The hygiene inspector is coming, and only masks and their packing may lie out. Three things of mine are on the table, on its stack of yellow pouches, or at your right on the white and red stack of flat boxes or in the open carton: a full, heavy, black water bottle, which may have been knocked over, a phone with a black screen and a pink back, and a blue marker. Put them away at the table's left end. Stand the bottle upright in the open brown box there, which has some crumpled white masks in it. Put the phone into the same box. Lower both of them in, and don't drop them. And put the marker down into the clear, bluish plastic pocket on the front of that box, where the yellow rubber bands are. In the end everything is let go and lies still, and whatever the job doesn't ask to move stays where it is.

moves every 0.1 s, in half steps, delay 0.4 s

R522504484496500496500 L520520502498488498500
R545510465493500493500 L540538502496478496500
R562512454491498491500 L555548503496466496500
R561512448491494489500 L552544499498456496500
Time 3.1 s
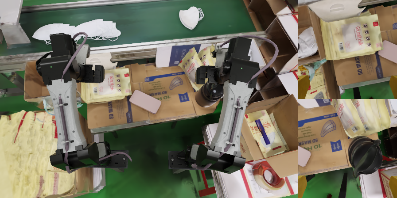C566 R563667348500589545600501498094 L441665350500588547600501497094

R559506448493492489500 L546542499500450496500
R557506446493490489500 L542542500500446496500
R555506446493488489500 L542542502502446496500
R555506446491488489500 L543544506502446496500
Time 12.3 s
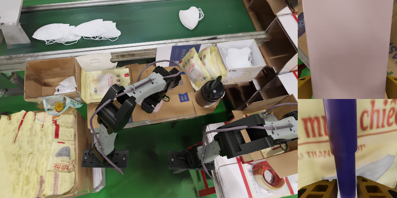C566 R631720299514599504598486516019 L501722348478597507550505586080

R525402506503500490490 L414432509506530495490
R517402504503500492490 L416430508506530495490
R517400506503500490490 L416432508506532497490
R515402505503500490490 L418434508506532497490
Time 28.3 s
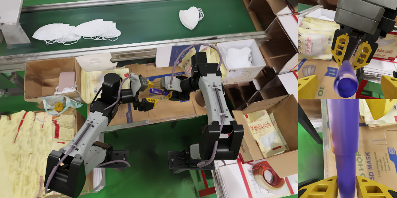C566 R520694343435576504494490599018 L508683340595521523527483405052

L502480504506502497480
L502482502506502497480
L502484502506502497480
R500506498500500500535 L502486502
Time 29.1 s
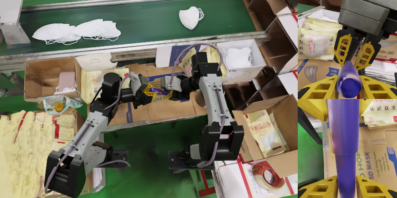C566 R520693343435576505495489599027 L508682341595520525528485405021

R536464494 L455488488492500503490
R550448497502506500500 L435464490500498500490
R557444506510510499500 L429448493510498499490
R556456498508522499500 L425464491506492503490
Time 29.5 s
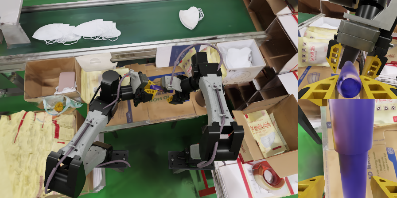C566 R521693342435576504494490599052 L508679340595519523526484405021

R556462492508534497500 L421480494503486506490
R557462482508542495500 L419490498505482508490
R558466474502548496500 L420492502507480507490
R559478470496552496500 L420496502507480509490
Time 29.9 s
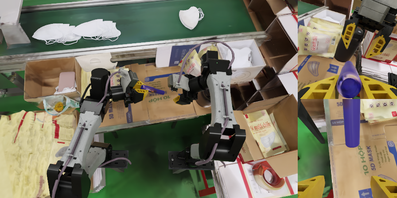C566 R529687340436576507501492600052 L496675339594523527533475409021

R559486470492554497500 L418498504505482512490
R559490468490554497500 L416502508505482514490
R561490468490554499500 L415502511510482515490
R561490468492554499500 L414504509510482517490
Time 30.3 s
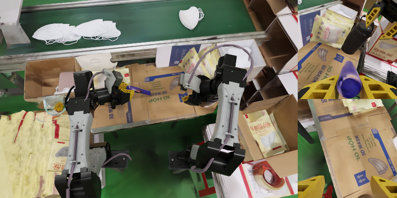C566 R539680338441576528523483596052 L482675338588529538546466418021

R559490470494554499500 L412506509508482519490
R557488470494552499500 L412512507506482521490
R557488468494552501500 L410516505502482522490
R559486470496554498500 L412518501496482520490
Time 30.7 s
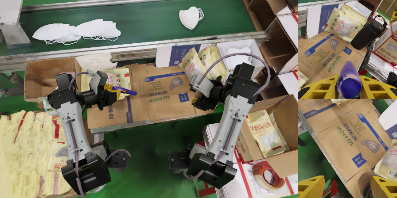C566 R549676334453577543549482586052 L468675338581535547558459430020

R561482472500554498500 L411520499492480519490
R559478470502552498500 L411520497490480519490
R560476472502552498500 L411520495487478515490
R560472472500552496500 L413520495483478514490
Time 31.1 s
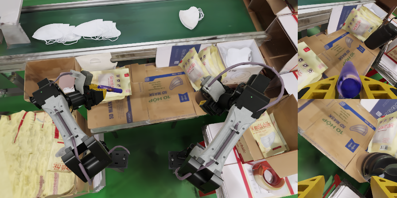C566 R559674329467578554570481569052 L453675339572541557570461439020

R560470472500552496500 L415522492481476512490
R563468470500554498500 L415520492481476510490
R563470468498554498500 L413520491479474506490
R563470470496554498500 L409522493479472506490
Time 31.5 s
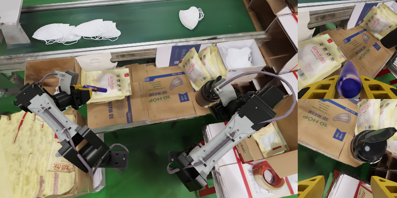C566 R568671325485577561585479548052 L439677340560549564580465452020

R563472470496554500500 L409522493476470504490
R567472469496556500500 L411522491474470503490
R571472469496558500500 L410522489472468501490
R571472467496558500500 L410524489472468499490
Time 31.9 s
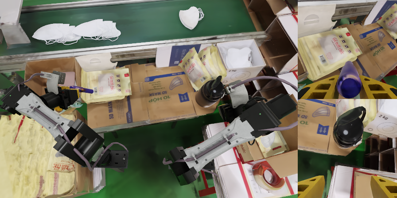C566 R578667320503577563594477524052 L425678340548557567588467465020

R571472465496560500500 L410524487470468499490
R552480473496544500500 L408524487470466499490
R530488481498530500500 L408524487470466499490
R517490488498518500500 L414524484472468499490
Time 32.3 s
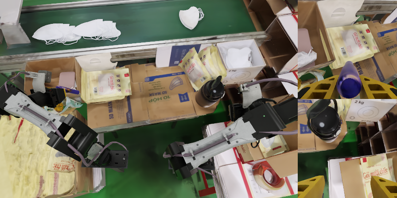C566 R588664316519578559597477499052 L411679340535565567593468482020

R513490491500514498500 L424524483474470499490
R511490493500510498500 L434524484478474498490
R511490493500508498500 L454520486484480498490
R510490495500506498500 L460518486486484497490
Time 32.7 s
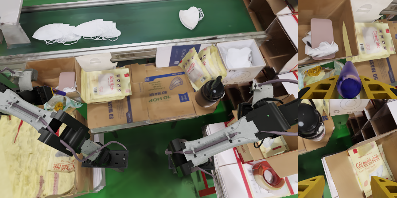C566 R592663314527579554596478485052 L397681340524573563595469500020

R506494497 L464516485486486497490
L463516488486486499490
L467518487488488497490
L471518487488488497490
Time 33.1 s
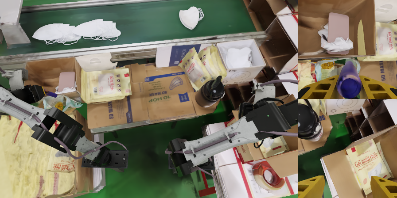C566 R594662313529579553596477482052 L390682340518578560595470511020

L471518487490488497490
L470518485490488499490
L471516487490490499490
L477516486490492499490
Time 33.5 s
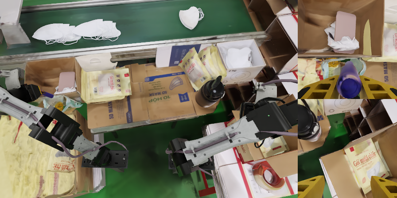C566 R594661313530579553595477481052 L386682340515580558594471516020

L483516488492494499490
L487516487494494497490
L489514487494496497490
L489514489494496497490
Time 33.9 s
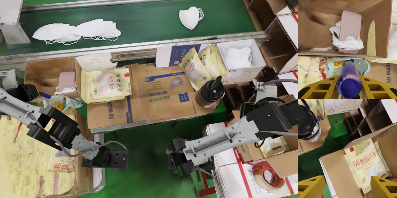C566 R594661313530579553595477481052 L383683340513581557594472520020

L489514489494496499490
L493512489494496499490
L497508492
L500506496
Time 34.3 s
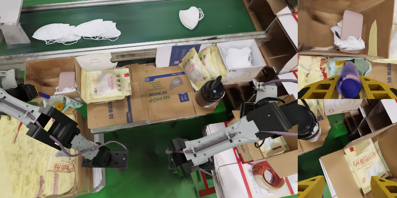C566 R594661313530579553595477481052 L382683339512582556594472521020

L500506498
L502504498
L502504500
hold
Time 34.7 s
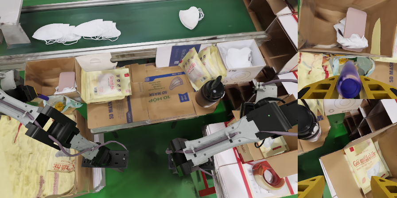C566 R594661313530579553595477481052 L381684338511583554593472523020

hold
hold
hold
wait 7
L504516498
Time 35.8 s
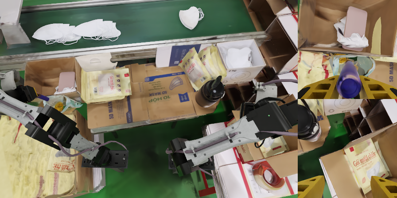C566 R594661313530579553595477481052 L381685338511583554593472524020

L510530495500500502490
L516538494500500504490
L519530492501500508490
L520524496501502510490
L520528502501502508490
L519534504501500506490
